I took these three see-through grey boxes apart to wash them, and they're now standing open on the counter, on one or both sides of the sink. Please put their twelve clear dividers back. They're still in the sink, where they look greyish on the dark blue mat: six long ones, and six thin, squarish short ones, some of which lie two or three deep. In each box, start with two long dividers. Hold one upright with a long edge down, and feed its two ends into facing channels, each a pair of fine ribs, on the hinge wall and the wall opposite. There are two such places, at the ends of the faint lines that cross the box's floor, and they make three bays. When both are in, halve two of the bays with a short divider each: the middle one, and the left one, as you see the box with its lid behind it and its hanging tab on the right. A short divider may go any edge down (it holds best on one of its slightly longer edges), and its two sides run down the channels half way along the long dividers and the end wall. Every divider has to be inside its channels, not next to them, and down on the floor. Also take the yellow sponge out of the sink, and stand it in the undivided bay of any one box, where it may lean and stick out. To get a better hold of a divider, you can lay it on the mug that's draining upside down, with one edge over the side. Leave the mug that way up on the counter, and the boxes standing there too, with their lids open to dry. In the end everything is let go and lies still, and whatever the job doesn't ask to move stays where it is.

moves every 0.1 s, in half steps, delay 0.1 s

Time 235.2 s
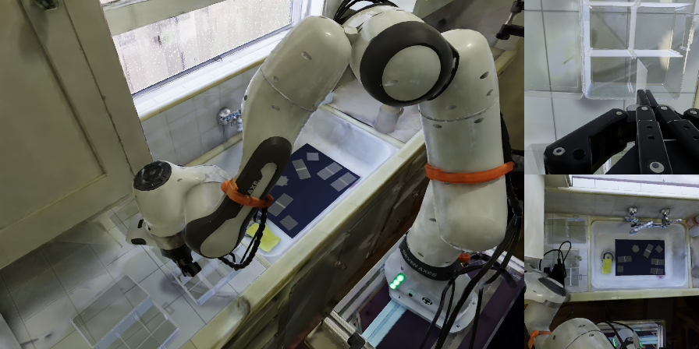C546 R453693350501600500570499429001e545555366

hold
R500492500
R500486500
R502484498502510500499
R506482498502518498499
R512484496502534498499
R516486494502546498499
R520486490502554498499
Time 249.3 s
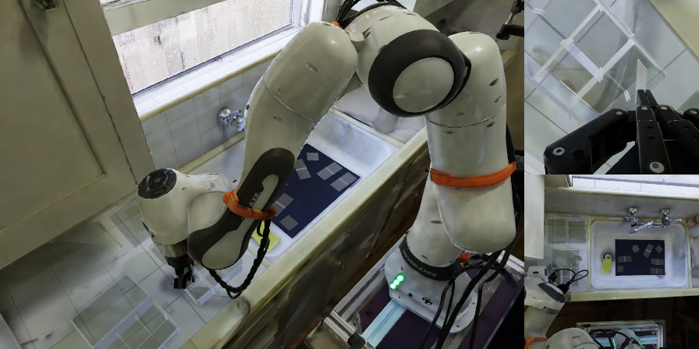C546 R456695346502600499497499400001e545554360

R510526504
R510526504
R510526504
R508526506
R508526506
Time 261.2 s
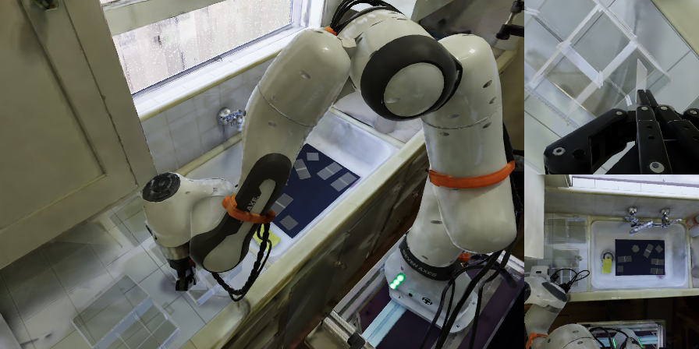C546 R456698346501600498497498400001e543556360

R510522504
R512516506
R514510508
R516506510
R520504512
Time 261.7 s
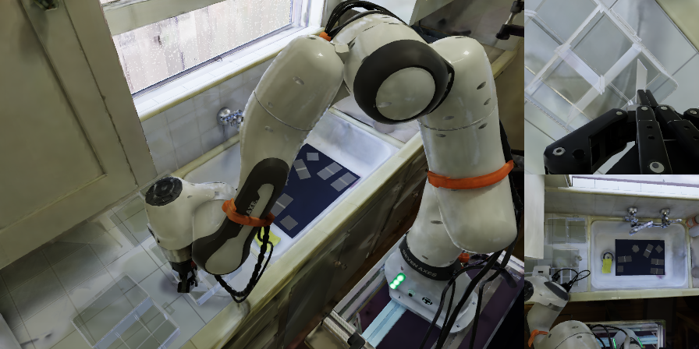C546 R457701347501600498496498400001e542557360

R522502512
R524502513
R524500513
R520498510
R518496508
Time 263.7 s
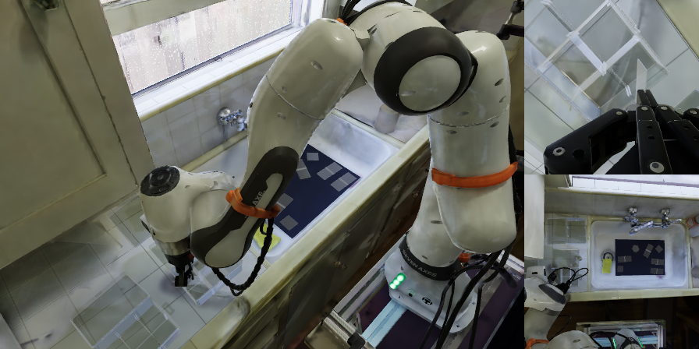C546 R455692346499600500506500400001e547553360

R500492510500446496499
R498494510502444496499
R496496510502442496499
R494498510502442496499
R492500510502442494499
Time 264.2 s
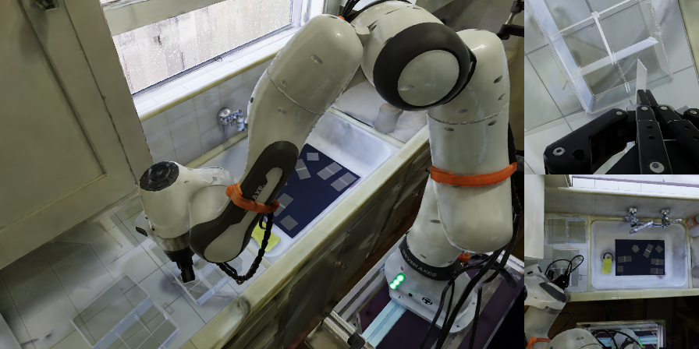C546 R454691348499600500542500409001e547553362

R492502510502442494499
R490502510502442494499
R490504508500454496499
R492508506500466496499
R496510504500480496499
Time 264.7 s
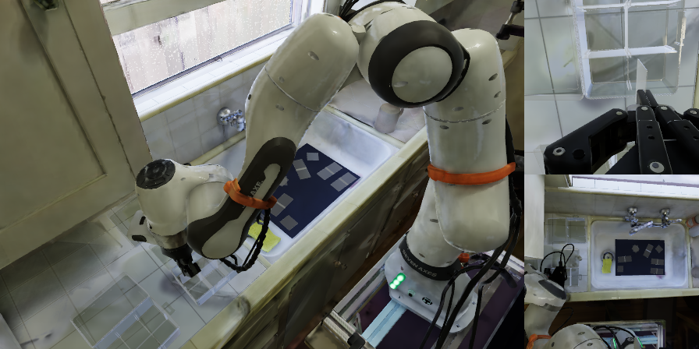C546 R453691349499600500567500426001e546554364

R498512502502488496499
R498510500502492496499
R496506500502496496499
R496502498
R496500500
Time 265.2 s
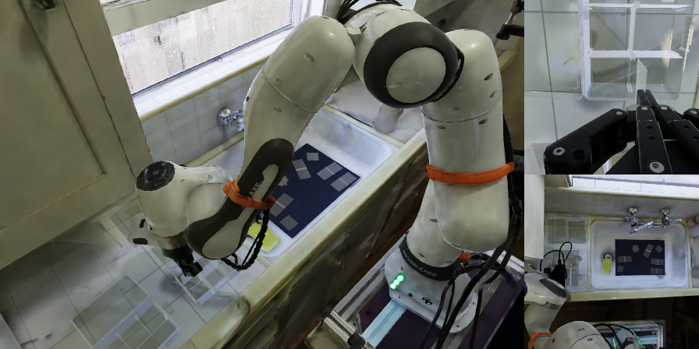C546 R453692350500600500570500429001e545555364

hold
hold
hold
hold
hold
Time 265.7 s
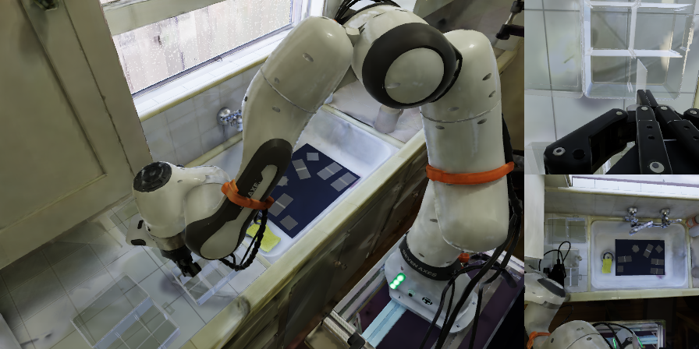C546 R453692349501600501571500429001e545555365

hold
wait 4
R504496496
R506492494
R508488492
R510484488
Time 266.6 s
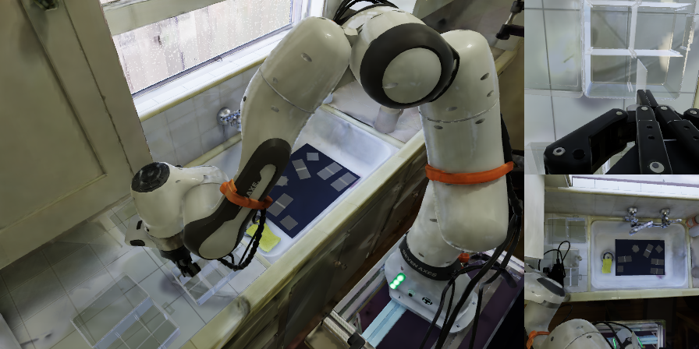C546 R453693349501600500571499430001e545555365

R512484486
R514484486
R518484484
R520486484
R520486486
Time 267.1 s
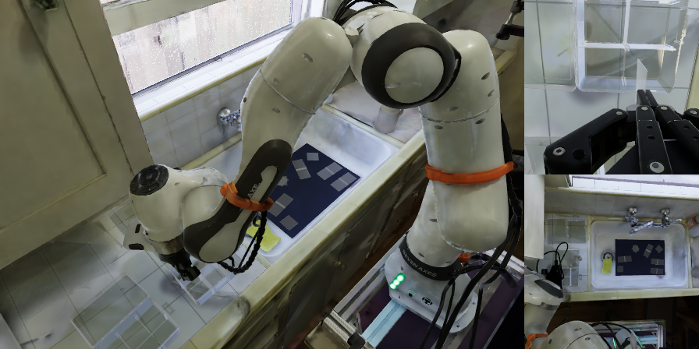C546 R453692346501600500572499430001e545555365

R520488492
R520488496
R520488500
R520488500
R516488500
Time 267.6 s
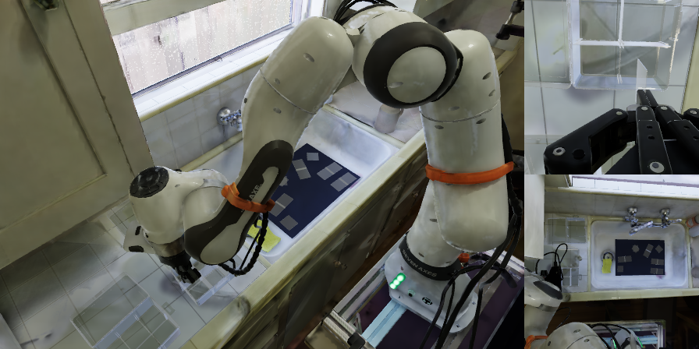C546 R454691345502600500571499430001e545555364

R512490500
R506494500
hold
R498504500
R496506498
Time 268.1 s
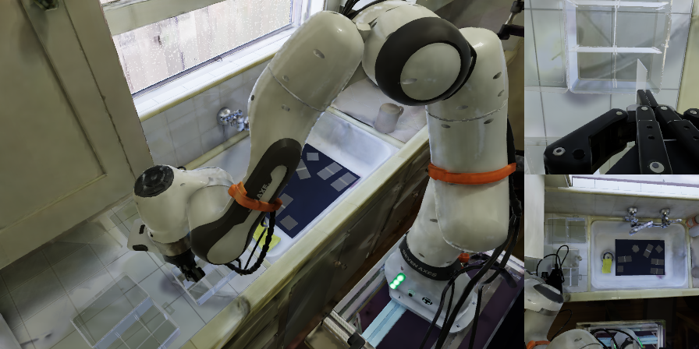C546 R456690345502600502571500429001e548553363

R494506498
R494504496
R494504496
R494504498
R494504498
R494504498
R496506498
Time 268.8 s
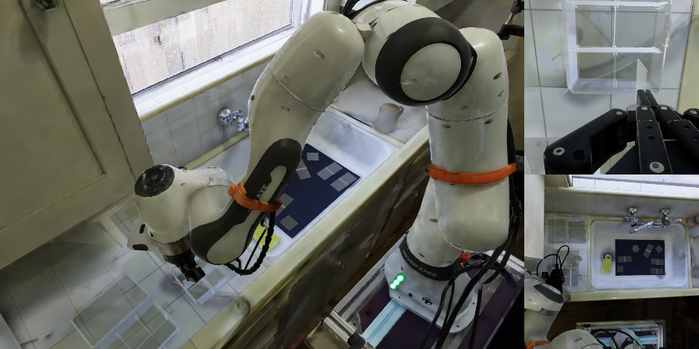C546 R456690345501600501570500429001e548553363

R496504498
R496504500
R496502500
R496500500
R496498502
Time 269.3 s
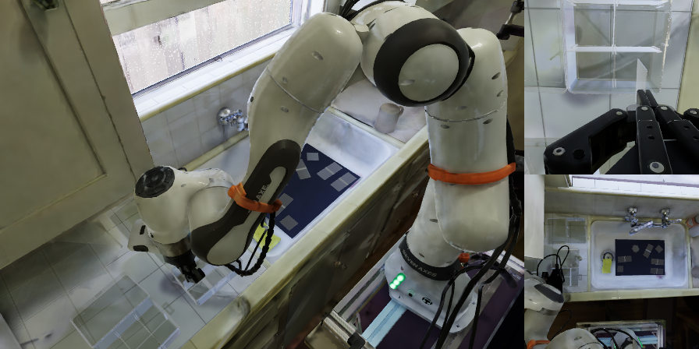C546 R456690345501600501570500429001e547553363

R496498502
R496498502
hold
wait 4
R504500502500514500499
R504502502500532500499
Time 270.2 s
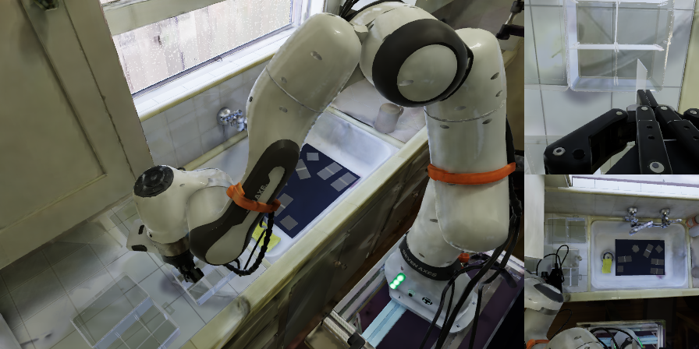C546 R455690345501600500570500429001e547553363

R506502502500546500499
R506502500500556500499
R506502496500558500499
R506500496502560500499
R506500496502560502499
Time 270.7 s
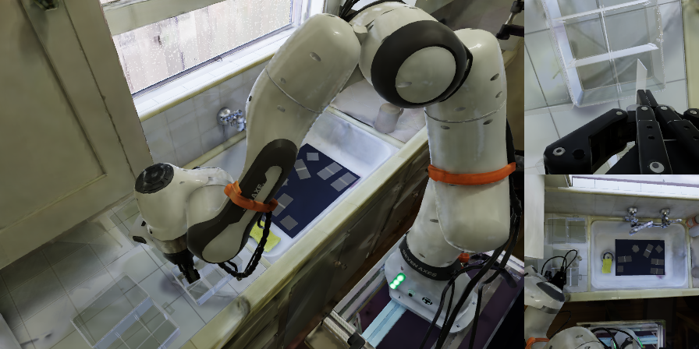C546 R456691346502600499550498413001e547553363

R506500496502562502499
R508498496502562502499
R510498498502562502499
R510498498502560502499
R512498498502558502499
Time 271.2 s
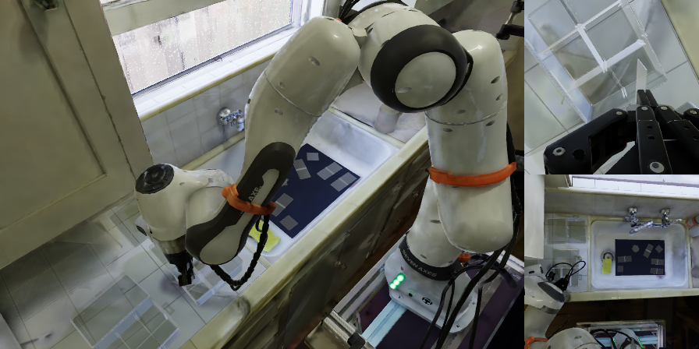C546 R456692346502600499514498401001e546554361

R512498498504542502499
R512498496504528502499
R512500496502516502499
R512500496502510502499
R512504498502508502499
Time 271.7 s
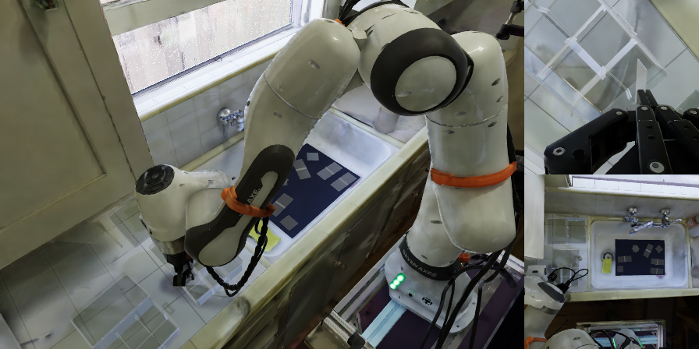C546 R456692346502600499498499400001e546554360

R512508498502508502499
R512512496502508502499
R512516494502506502499
R510520494502506502499
R510522496502506502499
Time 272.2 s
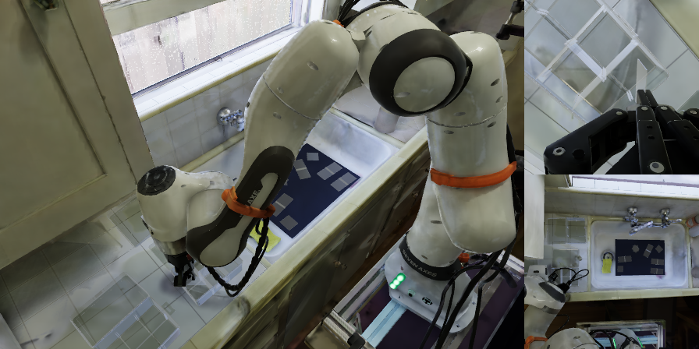C546 R456694347502600499498499400001e546554360

R510524496502506502499
R508526498502506502499
R508526498502506502499
R508526498504506502499
R508526498504504502499
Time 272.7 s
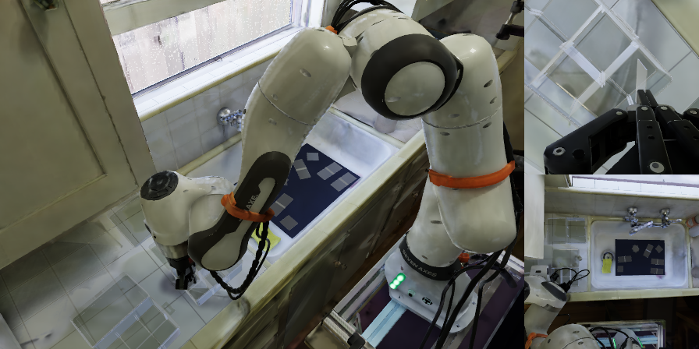C546 R456698346502600498497498400001e543556360

R508524498504504502499
R508520500504504502499
R510514504504504502499
R512510508504504502499
R514506510506504502499
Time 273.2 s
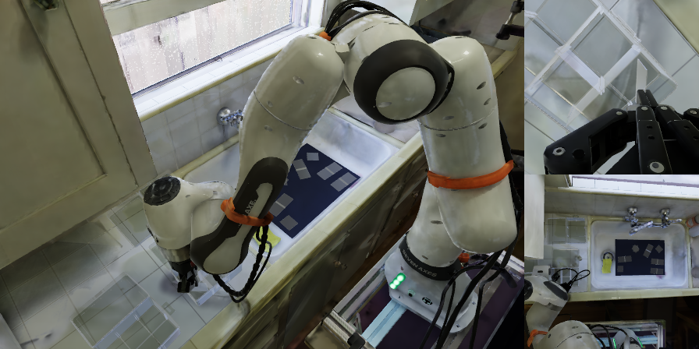C546 R457701347502600498496498400001e542557360

R518504510504504504499
R520502510504504504499
R522502510
R522498510
R520496508
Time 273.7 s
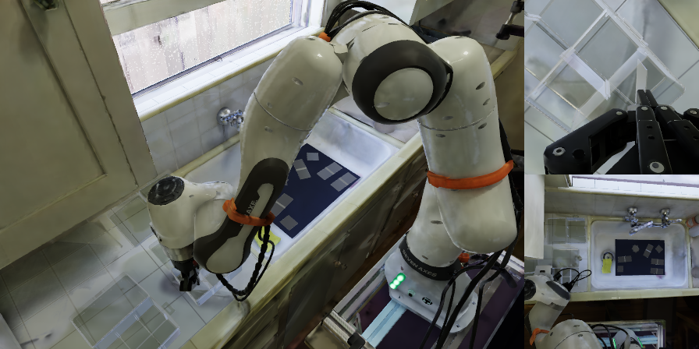C546 R458703348502600498496498400001e542557361

R518494506
R514492504
R512490502
R506486496
R500484490
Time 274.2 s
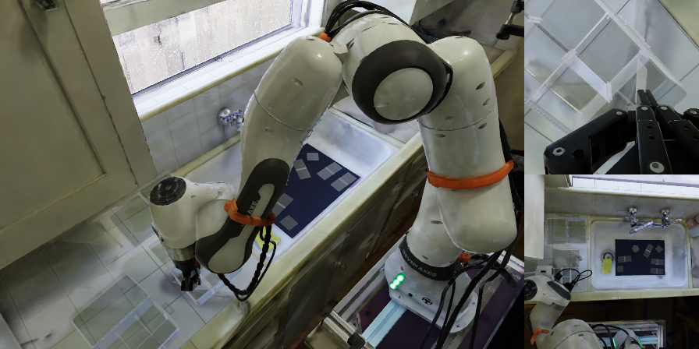C546 R458703348501600498496498400001e542557361

R496478488
R494472484
R496460486
R500452490
R504444494
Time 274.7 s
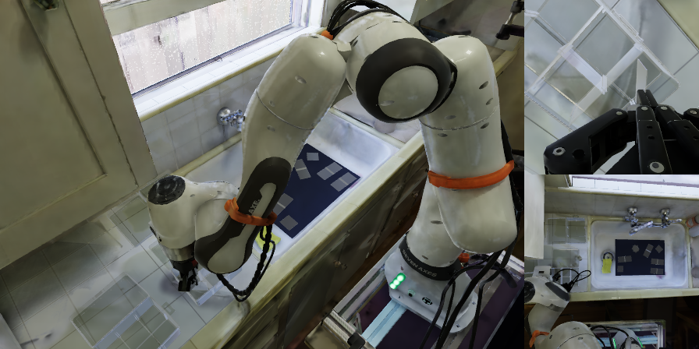C546 R456700347500600498496498400001e543556360

R508440496
R508448496502492496499
R508458498502484496499
R506472500502468496499
R504484504500456496499
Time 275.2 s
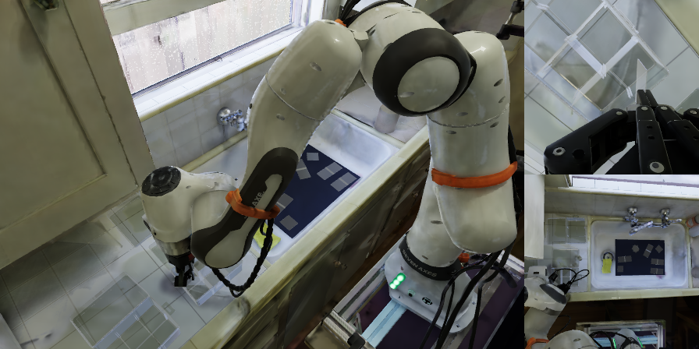C546 R455692346499600500503500400001e547553360

R502490508500448496499
R498492512502444496499
R496494512502442496499
R494496510502442496499
R492498508502442496499
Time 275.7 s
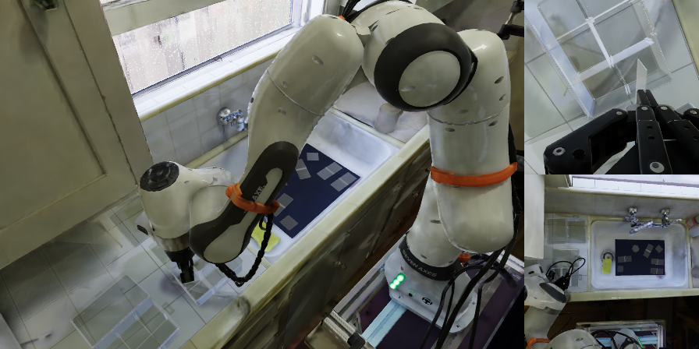C546 R455691348499600500535500406001e547553361

R490502508502442496499
R488504508500442496499
R488504508500442496499
R490506506500454498499
R492508506500466498499
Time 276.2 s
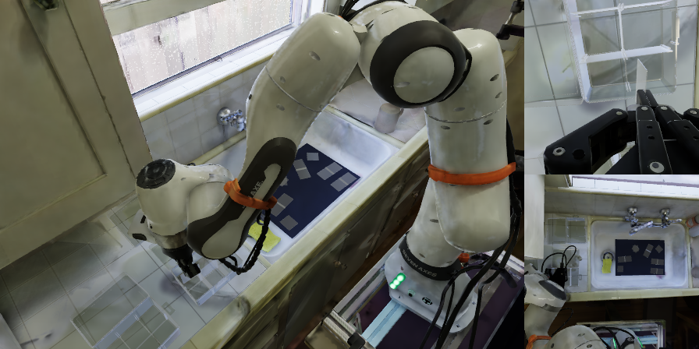C546 R454691349500600500564500423001e547554363

R494510502500478498499
R494512500500488498499
R494510498500492498499
R494506498
R494504498
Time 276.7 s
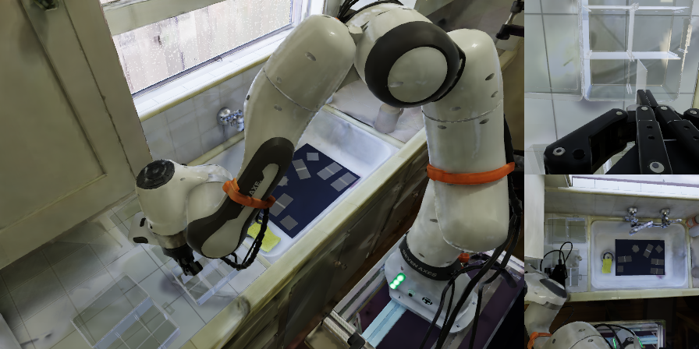C546 R454692350500600500570500428001e546554364

R494502498
R494502498
R494502498
R498502500
hold
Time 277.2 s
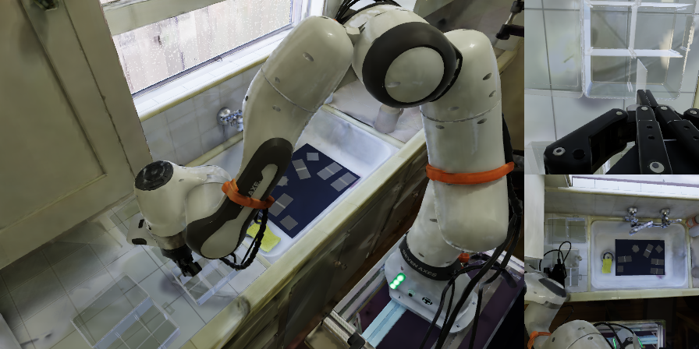C546 R453692350500600500571500430001e545555365

hold
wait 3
R502494498
R502490496
R504486492
R508484488
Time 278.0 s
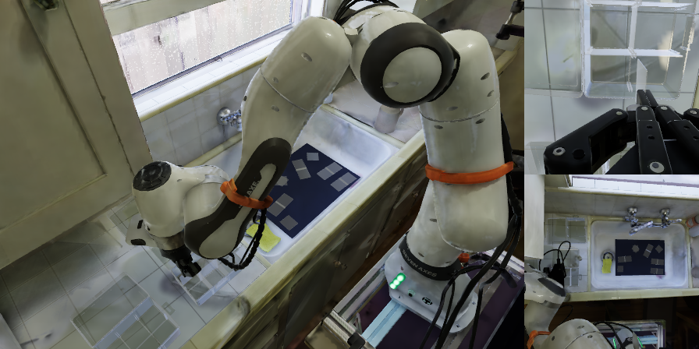C546 R453693349501600500571499430001e545555365

R512484486
R516484484
R518484484
R522484485
R522486489
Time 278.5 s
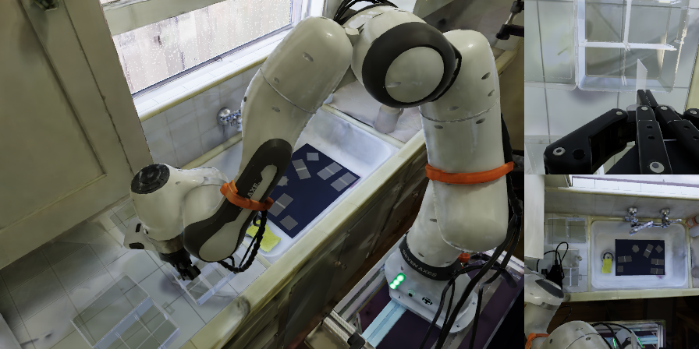C546 R453692346501600499573499431001e545555365

R522488493
R522488496
R520488498502506500499
R518488498
R512490498
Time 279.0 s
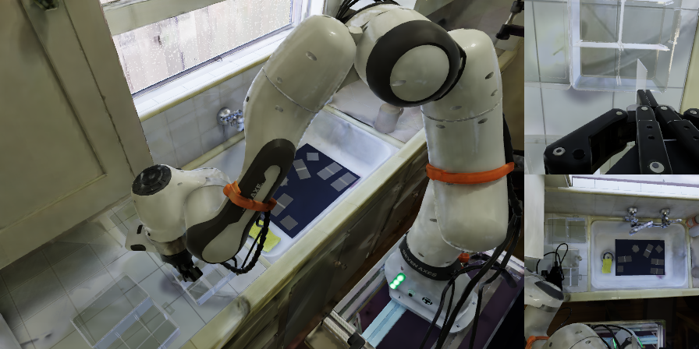C546 R455691346501600500572499431001e546554364

R506494496
hold
R496504500
R494506502
R494506502
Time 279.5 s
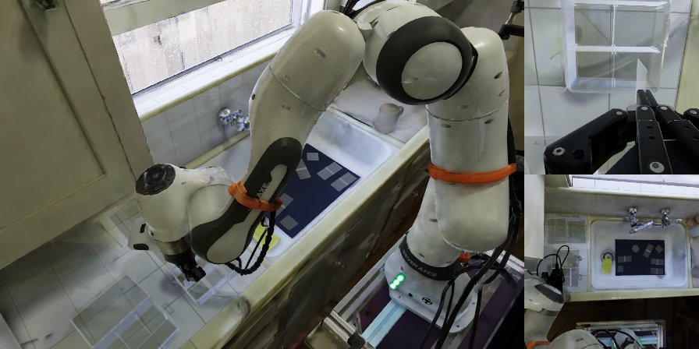C546 R456689345501600500571499430001e548552363

R494506500
R494504498
R494504496
R494504496
R494504498
R494504498
R496504498
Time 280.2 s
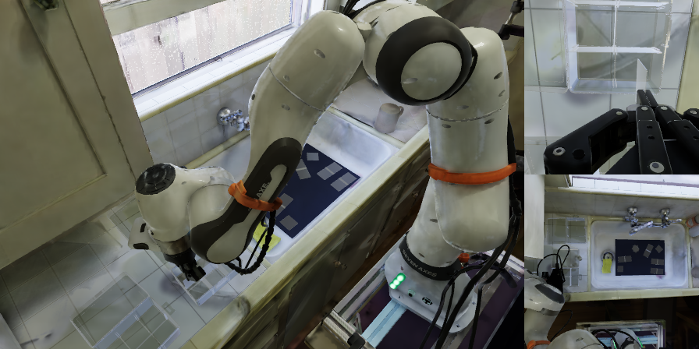C546 R456690345501600500571499429001e548553363

R496504500
R496502500
R496500500
R496498502
R496498502
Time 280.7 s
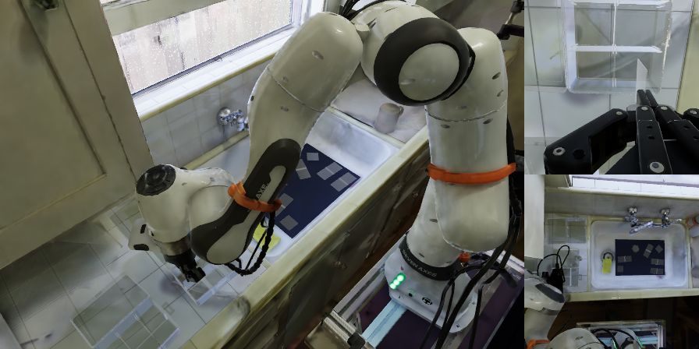C546 R456690345501600500571499429001e547553363

hold
hold
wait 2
R504502502500516498499
R504502502500532498499
R506502502502546500499
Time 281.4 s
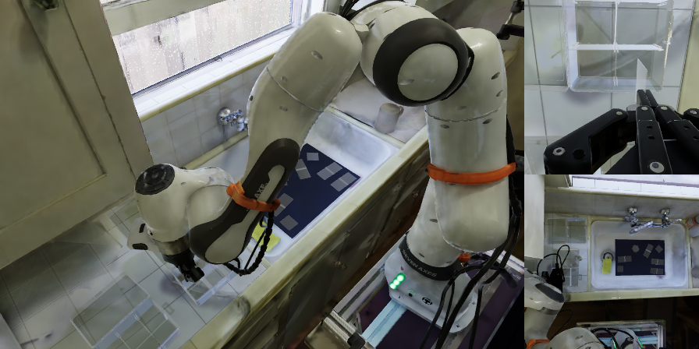C546 R455690345501600499568499426001e547553363

R506502500502554500499
R506502498502558500499
R506500496502560500499
R506500498502560500499
R506498498502560502499
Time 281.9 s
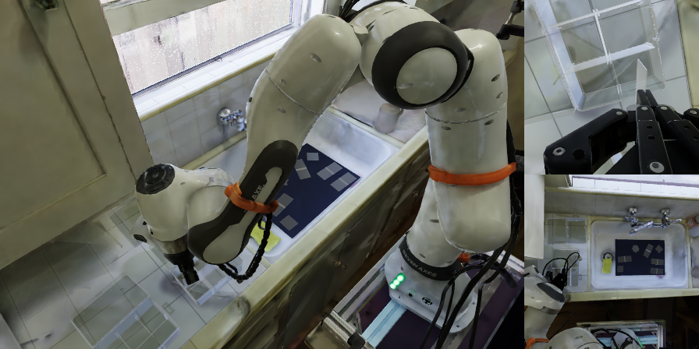C546 R456691346502600499543499410001e547553362

R506498498502560502499
R506498500502560502499
R510498500502558502499
R510498500502556502499
R512498498502542502499
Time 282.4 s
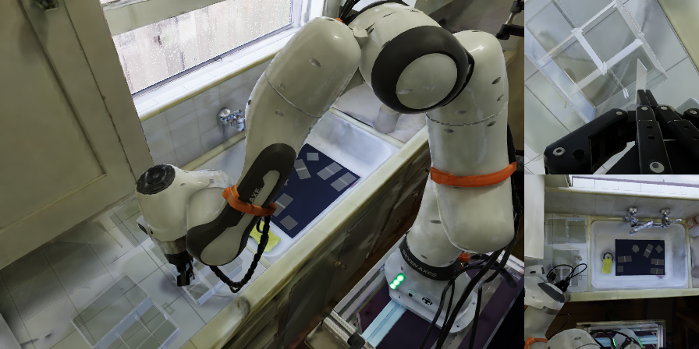C546 R456692346502600499507499400001e546553360

R512498498502528502499
R512500496502516502499
R514502498502510500499
R514506498502508500499
R514510498502506500499
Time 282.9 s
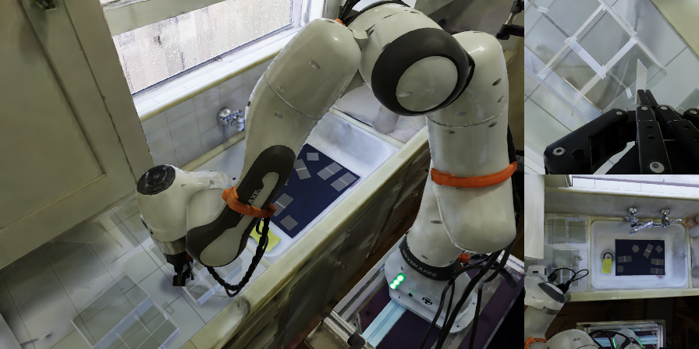C546 R456692346501600499498499400001e546554360

R512514498
R512516496
R510520496
R510520498
R510522498
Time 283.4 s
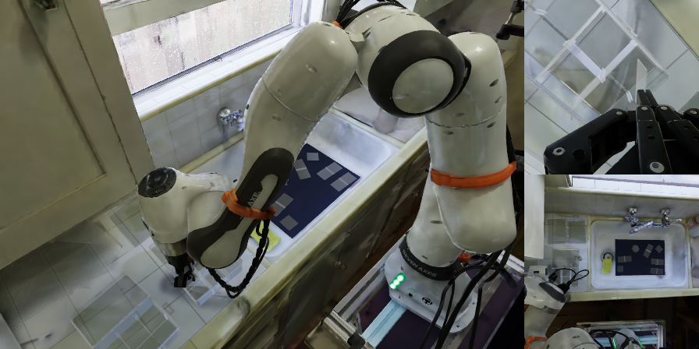C546 R456694346502600499497499400001e545554360

R510524498
R508526498
R508526498
R508526500
R508526502
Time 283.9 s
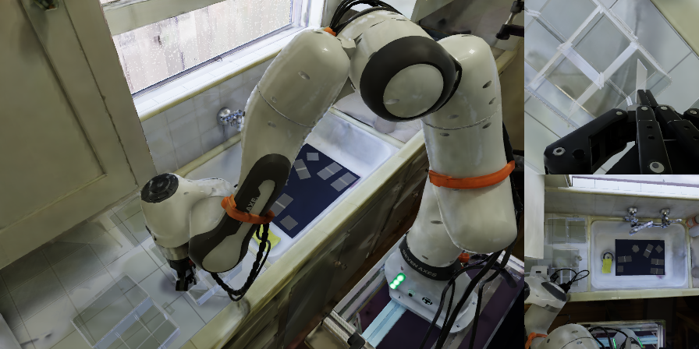C546 R456699346502600498497498400001e543556360

R508520504
R510514506
R512508508
R516504510
R518502512
